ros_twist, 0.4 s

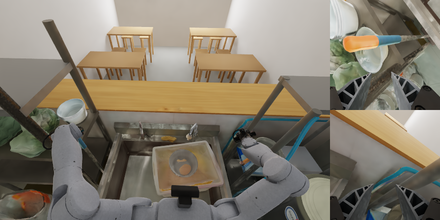R 555 -471 575, 86 -23 -46, 5 -85 52, 35. L 312 644 725, 33 52 -79, -50 -62 -61, 33. Camera -112 74 1457, 70 3 -71, 4 -100 0

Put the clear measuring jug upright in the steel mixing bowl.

right_twist: {linear: {x: -0.075, y: -0.184, z: -0.099}, angular: {x: 0.47, y: 0.21, z: -1.08}}
right_gripper: {position: 0.036}
left_twist: {linear: {x: 0.000, y: 0.000, z: 0.000}, angular: {x: 0.00, y: 0.00, z: 0.00}}
left_gripper: {position: 0.032}
